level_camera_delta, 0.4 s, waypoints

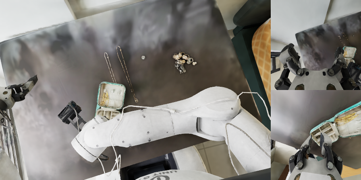R -135 872 12, -15 98 14, 66 -1 75, 27. L -356 699 159, 7 57 82, 100 -2 -7, 120. Camera 931, 0 99 16, 100 0 0

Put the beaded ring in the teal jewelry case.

R555466588500501501501
